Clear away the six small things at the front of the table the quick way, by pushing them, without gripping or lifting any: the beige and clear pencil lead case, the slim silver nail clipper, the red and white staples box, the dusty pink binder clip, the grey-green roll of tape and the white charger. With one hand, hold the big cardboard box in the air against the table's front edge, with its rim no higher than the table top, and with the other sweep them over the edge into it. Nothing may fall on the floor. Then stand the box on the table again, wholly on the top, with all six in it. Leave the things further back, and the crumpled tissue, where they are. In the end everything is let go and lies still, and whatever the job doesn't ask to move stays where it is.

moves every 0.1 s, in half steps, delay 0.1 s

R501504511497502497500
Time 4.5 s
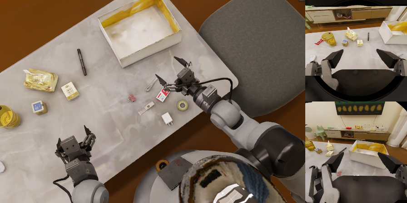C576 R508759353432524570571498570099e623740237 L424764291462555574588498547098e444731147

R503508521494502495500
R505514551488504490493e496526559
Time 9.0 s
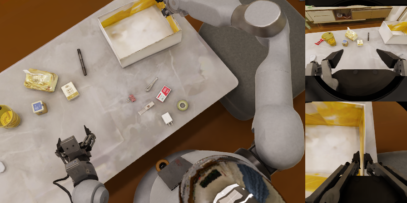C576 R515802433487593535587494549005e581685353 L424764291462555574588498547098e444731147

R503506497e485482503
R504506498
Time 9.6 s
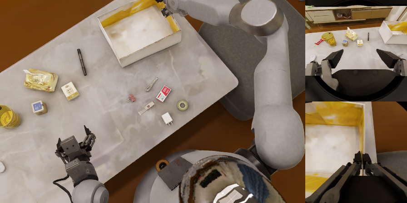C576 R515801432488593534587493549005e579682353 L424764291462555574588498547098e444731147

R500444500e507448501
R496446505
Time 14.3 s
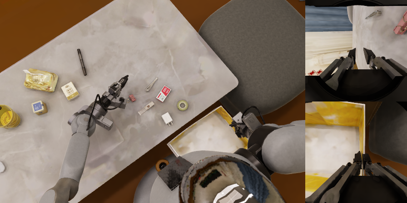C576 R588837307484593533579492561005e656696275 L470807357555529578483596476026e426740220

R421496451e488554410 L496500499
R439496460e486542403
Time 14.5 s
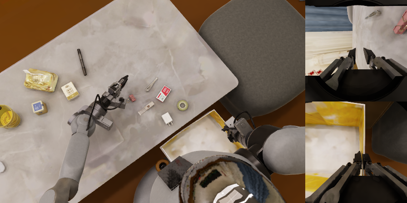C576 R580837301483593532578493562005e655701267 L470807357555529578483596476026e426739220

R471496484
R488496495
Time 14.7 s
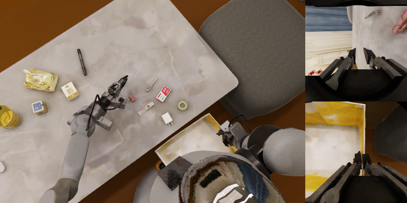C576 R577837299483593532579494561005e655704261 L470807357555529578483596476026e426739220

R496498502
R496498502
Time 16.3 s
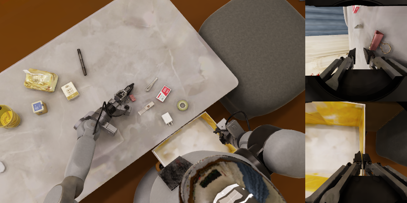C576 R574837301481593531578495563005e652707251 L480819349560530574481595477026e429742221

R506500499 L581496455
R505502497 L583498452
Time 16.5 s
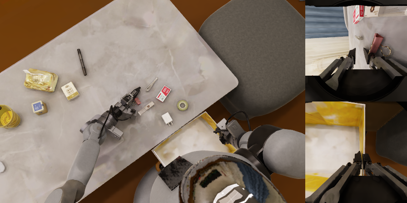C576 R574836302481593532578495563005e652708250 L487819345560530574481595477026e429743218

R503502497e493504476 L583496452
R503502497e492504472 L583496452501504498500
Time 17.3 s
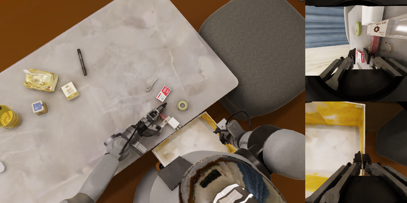C576 R574837302481593532578494563005e650709245 L516819326568530567478595479026e431746209

L570500441500516497500
L567500441498516499500
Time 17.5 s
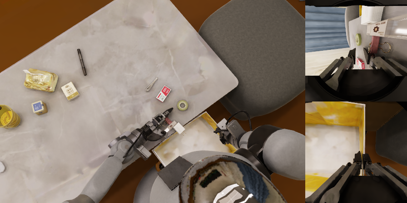C576 R574836302481593532578494563005e650709244 L523819320572530563478596480026e431746209

L565498440500514500500
L565498437500512500500
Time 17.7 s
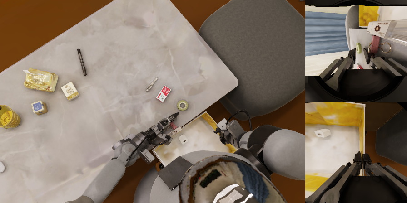C576 R575837301481593531578494563005e650709244 L529819315575530559477595482026e431746208

Re495502488 L565500434498512499500
Re494504485 L553488445498510499500
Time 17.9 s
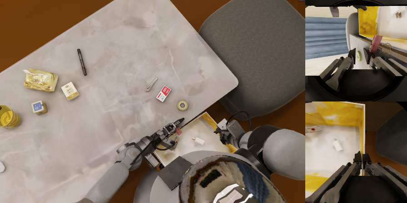C576 R575837301481593531578494563005e649709243 L535819308577530556476595482026e431746206

L539478459500506500500
L518450484
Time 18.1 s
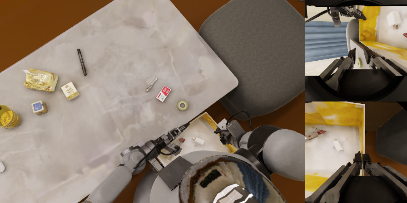C576 R575837301481593531578494563005e649709242 L539817304578531554475595482026e431746204

L508428499
R512500507 L484436536503496497500
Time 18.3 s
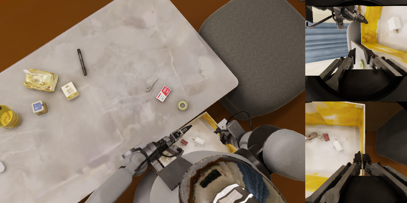C576 R575837301481593531578494563005e649709242 L539812303578531554475595481026e429745203

R523500516 L468458561503492497500
R546502532 L445488589500488500500
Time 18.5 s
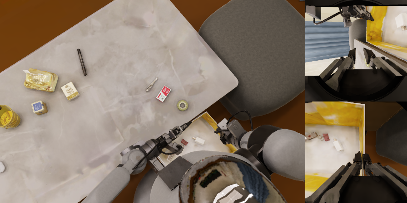C576 R576836303481593531578495563005e650708243 L537807309577529556477596482026e428744204

R563502544 L433498610502486501500
R573502550 L421504624502484501500
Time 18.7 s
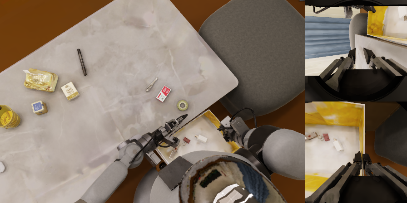C576 R581836306481593531578495563005e651705245 L531806319575529560478596481026e428744208

R572502551 L420508623502484501500
R556502539 L418508622500482503500
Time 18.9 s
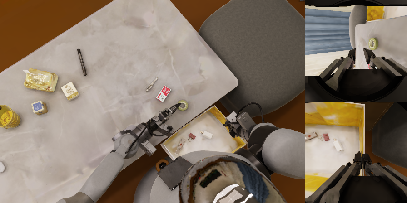C576 R588836311481593531578495563005e653703247 L523806331572529563479596480026e429744213

R544502528 L418508622499482502500
R521502512 L419508620500484500500
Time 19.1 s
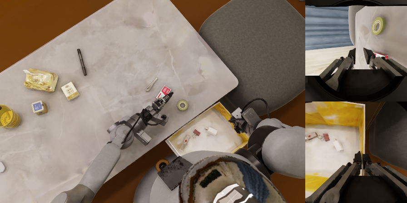C576 R592836314481593531578495563005e654701249 L516807343568529567480596478026e431744219

R512502507e506492518 L415508622502482501500
Re506492518 L415510616499482502500
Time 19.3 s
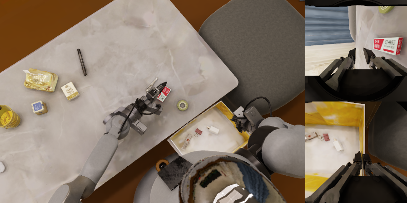C576 R593836315481593532578495563005e654701250 L509807355564529571481596478026e433744226

R504502498 L421508611499484502500
R504502495 L437506586499488502500
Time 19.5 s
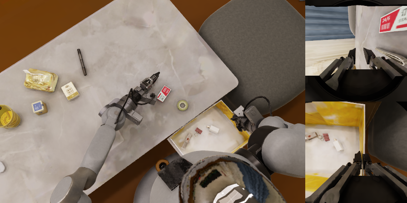C576 R593836315481593532578494563005e654700251 L502807366560529574482596477026e436743232

R503502497 L453506560499490502500
L473508527
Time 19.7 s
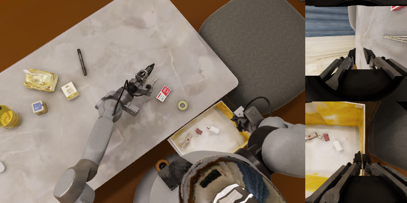C576 R593836315481593531578494563005e655700251 L497808372557530576482595476026e438743236

L491502511
hold
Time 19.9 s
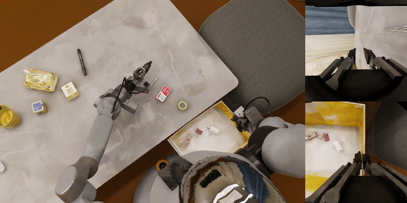C576 R593836315481593531578494563005e655700251 L496808373557530577482595475026e438743237

hold
hold
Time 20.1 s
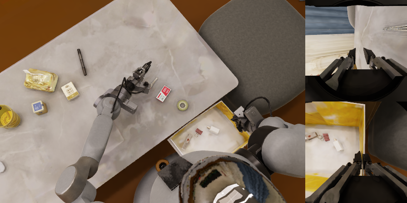C576 R593837315481593531578494563005e655700251 L496808374557530577483595475026e439743238

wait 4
L504518498
L507538495500502500500
L509560489
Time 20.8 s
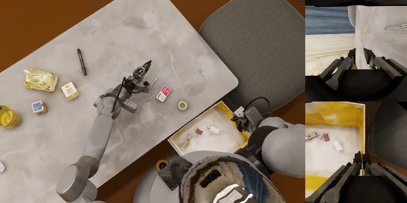C576 R593837315481593531578494563005e655700251 L497810374557529577483596477026e440743239

L503570490499502502500
L523548478499508502500
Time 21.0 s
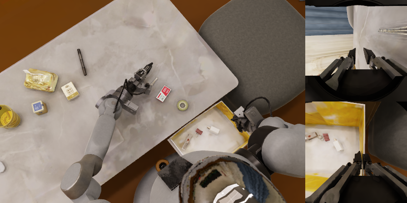C576 R593837315481593531578494563005e655700251 L498815373558528576483596477026e443744241

Re504496514 L539528465496514502500
Re503494515 L557510456499516502500
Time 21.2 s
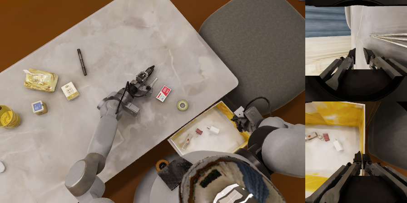C576 R593837315481593532578494562005e655700252 L501819370561530573481595477026e445745241

L568502452500516500500
R501502496 L574502447500514500500
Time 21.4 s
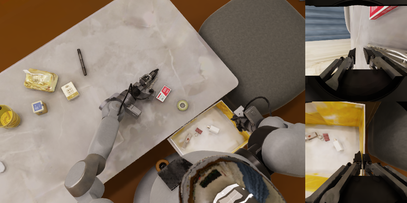C576 R593836315481593532578494563005e655699253 L507819366565530570480595478026e444745240

L573500446500512500500
L571500445500508500500
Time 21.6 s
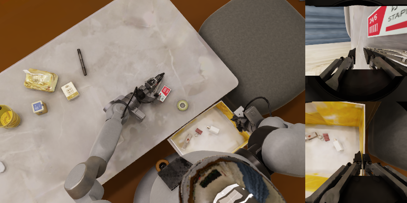C576 R593837315481593531578494563005e655699253 L514819361567530568479595479026e444746238

L571500445
L574500444500504497500
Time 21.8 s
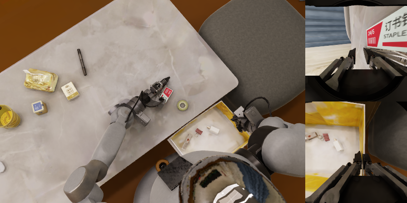C576 R593837315481593531578494563005e655699253 L520819357568530567478595479026e444748234

L575498443500508497500e497506479
L571500442500510500500e495502488
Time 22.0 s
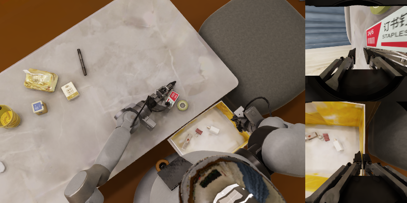C576 R593837315481593531578494563005e655699253 L527819351569529566479596479026e443749232

Re504496511 L567500441500512500500
Re503494513 L565498440500514500500
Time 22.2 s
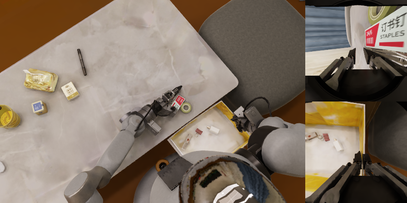C576 R593837315481593532578494562005e655699254 L533819346572529563478596480026e443749231

L565502437500516500500
L562500437500516500500
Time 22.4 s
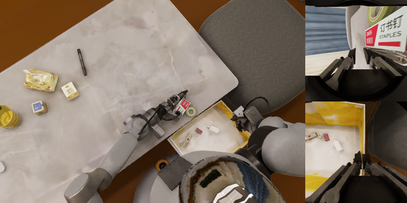C576 R593837315481593532578494563005e655699255 L539819340575530559477596482026e443749230

L561500436500516500500
L559500432498518499500
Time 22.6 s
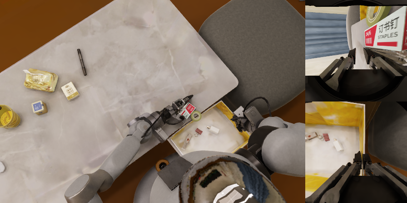C576 R593837315481593532578494563005e655699255 L545819335578529555476596483026e443750229

L558502429498518499500
L554502431500514500500
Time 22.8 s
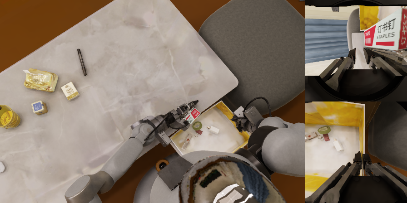C576 R593837315481593531578494563005e655699255 L551819328581529550475596484026e443750228

L554500428500512500500
L545490439500508500500
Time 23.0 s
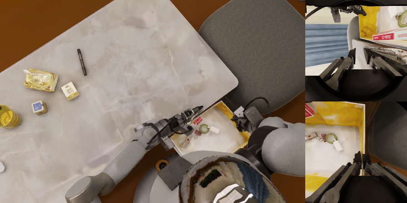C576 R593837315481593531578494563005e655699255 L556819322583529547475596485026e443750227

L537480452
L518452471
